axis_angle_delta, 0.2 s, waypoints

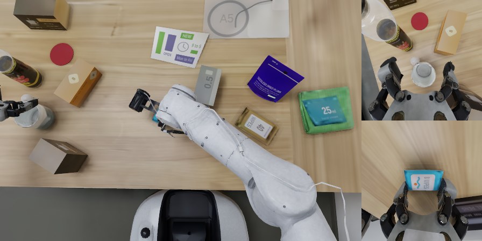R 482 82 14, 12 23 -97, 90 -44 0, 78. L 509 527 153, 64 -14 -76, -27 -96 -5, 107. Camera 314 -8 866, 17 4 -98, 1 -100 -4

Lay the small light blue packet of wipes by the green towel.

right position: 0.0 0.0 0.0; gripper: 5.6
left position: 0.0 0.0 0.0; gripper: 10.8
